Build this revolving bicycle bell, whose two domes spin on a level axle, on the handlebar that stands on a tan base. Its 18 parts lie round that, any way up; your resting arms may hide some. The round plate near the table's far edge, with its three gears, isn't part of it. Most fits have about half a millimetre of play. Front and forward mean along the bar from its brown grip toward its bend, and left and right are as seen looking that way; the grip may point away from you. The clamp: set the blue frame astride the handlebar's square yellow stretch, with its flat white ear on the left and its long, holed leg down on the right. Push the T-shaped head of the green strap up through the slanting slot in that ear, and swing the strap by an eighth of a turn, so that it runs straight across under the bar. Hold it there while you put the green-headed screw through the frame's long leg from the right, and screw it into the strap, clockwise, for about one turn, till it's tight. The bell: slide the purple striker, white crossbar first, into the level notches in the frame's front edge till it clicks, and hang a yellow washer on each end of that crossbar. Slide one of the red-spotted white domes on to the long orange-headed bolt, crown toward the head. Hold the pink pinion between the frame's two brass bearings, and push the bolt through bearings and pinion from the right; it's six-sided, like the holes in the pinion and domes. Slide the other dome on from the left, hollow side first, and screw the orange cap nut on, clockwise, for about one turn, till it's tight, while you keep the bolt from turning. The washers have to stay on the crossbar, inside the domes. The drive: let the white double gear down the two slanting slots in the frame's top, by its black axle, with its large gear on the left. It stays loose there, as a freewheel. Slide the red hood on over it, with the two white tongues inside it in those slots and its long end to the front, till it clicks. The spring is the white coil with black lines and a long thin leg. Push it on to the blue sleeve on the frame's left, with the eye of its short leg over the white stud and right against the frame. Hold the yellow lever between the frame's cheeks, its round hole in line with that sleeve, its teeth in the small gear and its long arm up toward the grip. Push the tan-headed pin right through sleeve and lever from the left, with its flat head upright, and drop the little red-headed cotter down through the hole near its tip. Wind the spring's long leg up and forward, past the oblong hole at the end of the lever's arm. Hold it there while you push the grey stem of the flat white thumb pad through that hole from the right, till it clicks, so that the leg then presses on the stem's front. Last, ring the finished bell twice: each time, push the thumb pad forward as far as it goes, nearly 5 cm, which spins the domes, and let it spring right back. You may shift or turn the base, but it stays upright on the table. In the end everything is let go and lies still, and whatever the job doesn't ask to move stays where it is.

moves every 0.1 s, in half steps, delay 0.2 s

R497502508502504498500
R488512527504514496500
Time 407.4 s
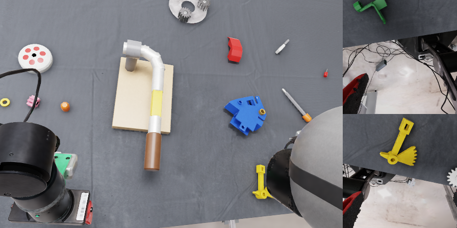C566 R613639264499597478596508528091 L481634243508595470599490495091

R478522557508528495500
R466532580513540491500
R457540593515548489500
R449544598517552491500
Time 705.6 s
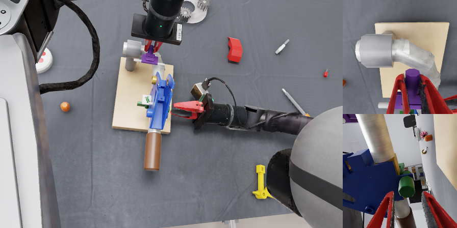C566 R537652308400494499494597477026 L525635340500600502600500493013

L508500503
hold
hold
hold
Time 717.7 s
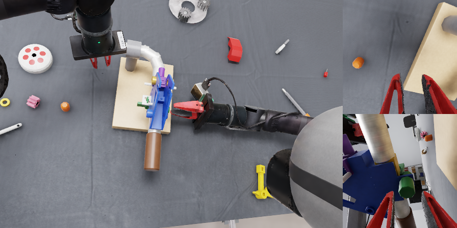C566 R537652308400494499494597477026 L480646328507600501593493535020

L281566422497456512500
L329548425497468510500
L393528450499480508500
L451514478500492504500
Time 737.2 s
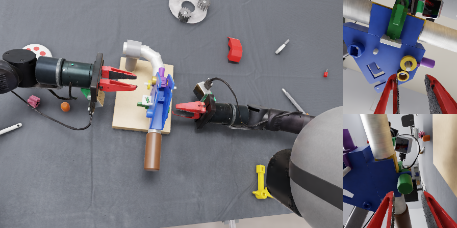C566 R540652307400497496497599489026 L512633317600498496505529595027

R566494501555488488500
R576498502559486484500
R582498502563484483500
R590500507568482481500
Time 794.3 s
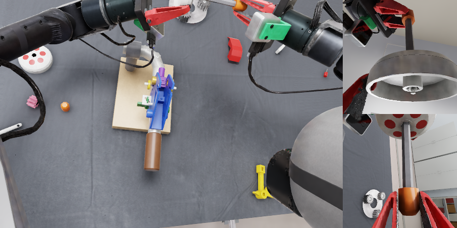C566 R555591343433534566504413549020 L530588343587451503504514599084

L520502497
L520504497
L520504497
L514502497
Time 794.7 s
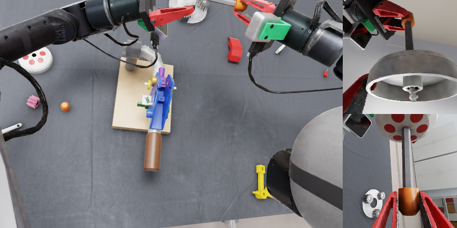C566 R555591343434534567504413549020 L533588343587451503504513599084

L514502497
L516504497
L518502495
L521502494
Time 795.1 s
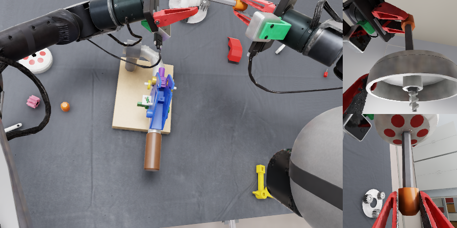C566 R555591343434534567504413549020 L534588343587451503504513599084

L523502494
L525502492
L525504492
L527504492
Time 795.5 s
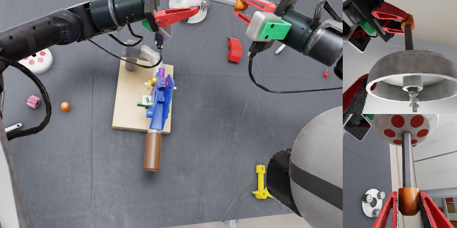C566 R556591344434534567504413549020 L535587343587451504503513599084

L529504492
L531504492
R496500498 L531502492
R496500498 L533502490498506500490
R496500498 L535502491498506500490
R496498498 L535502491
R496498498 L537502489
R496500496 L537502489
R494500496 L539502489498506500490
R494498496 L541502489498506498490
R492498495 L541502487498506498490
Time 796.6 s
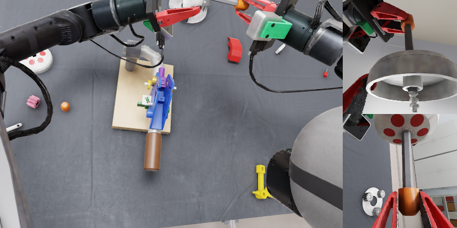C566 R557591344435535567505413549020 L535588344587451504503513599084

R492498493 L541502487498506500490
R490498493 L539502487500506500490
R490498493 L537502485500508500490
R489498491 L537502485500508500490
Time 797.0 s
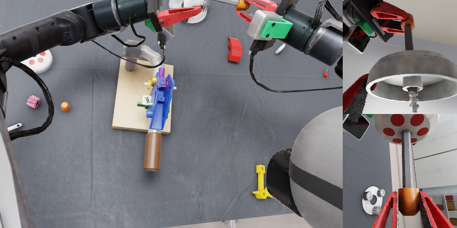C566 R557591345435535568505413549020 L536588344587451505502514599084

R489498491 L537502487500506500490
R489498491 L537500487500506500490
R489498491 L537502485500508500490
R489498491 L537502485500508500490
R489498491 L535500485500506500490
R489498491 L535500485500506500490
R489496491 L535502485500508500490
R487496491 L535502485500508500490
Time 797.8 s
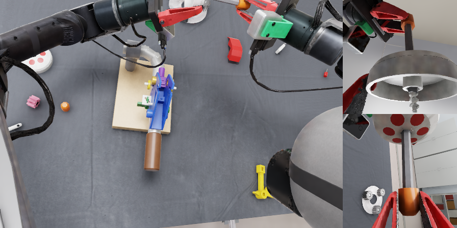C566 R557591345436535568505413549020 L536588344587451505502514599084

R487498491 L535502485500506500490
R487498489 L535500485500506500490
R487496491 L535500485500508500490
R487496491 L535502485500508500490
R487498489 L533502484500506500490
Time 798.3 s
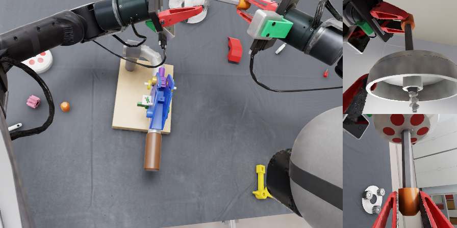C566 R557591345436535568505413549020 L536588344587451505502514599084

R487498489 L527500488
R487498489 L521498490500506500490
R487498489 L517498491502504500490
R489498491 L513498493
R489498491 L510498497502502500490
R494498494 L510500499
R498500496 L506502502
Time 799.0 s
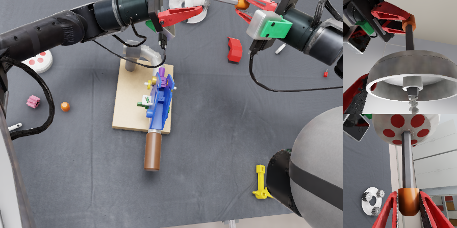C566 R556591344434534567504413548020 L536587344587450504503513599084

L502502504
L502502504500498502490
L502502504502500502490
L502504506502504504490
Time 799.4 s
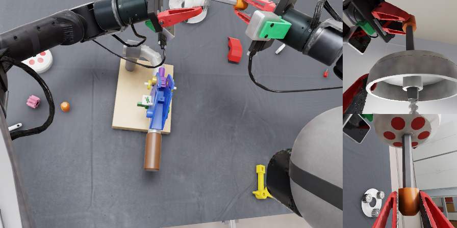C566 R556591344434534567504413549020 L536587343587450503504512599084

L506504504
L510504507
R504502502 L512504505
L514504505
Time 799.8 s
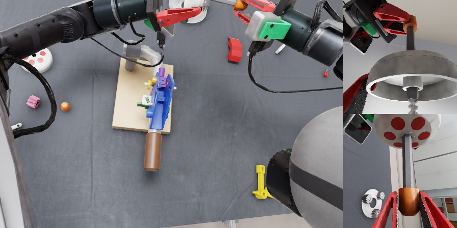C566 R555591344434534567504413549020 L536587343587451500506511599084

L516504505
L516506505
L516506505
L514506505
L516506503
